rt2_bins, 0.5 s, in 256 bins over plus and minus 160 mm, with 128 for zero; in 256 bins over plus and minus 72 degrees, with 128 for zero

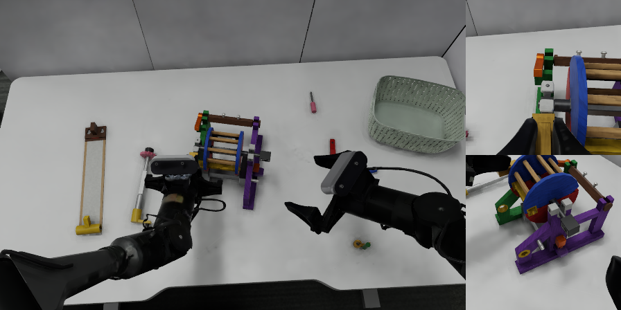R 264 -119 207, 50 69 -52, 81 -59 -1, 99. L 343 97 150, 87 -12 -49, -13 -99 0, 10. Camera 14 11 861, 43 0 -90, -4 -100 -2

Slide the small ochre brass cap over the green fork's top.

0 128 128 128 128 128 128 0 129 128 129 129 128 125 255
